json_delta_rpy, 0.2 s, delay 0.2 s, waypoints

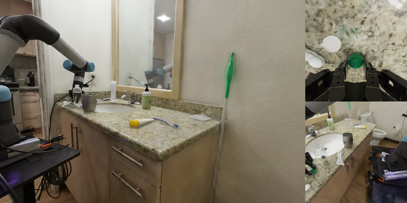R 613 122 29, -31 0 -95, 0 -100 0, 30. Camera -440 -732 230, 97 20 -15, 21 -98 3

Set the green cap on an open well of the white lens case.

{"arm": {"position": {"x": 3.1, "y": 29.4, "z": 41.8}, "rotation": {"roll": -0.1, "pitch": -0.4, "yaw": -6.0}, "grip": 0.00}}
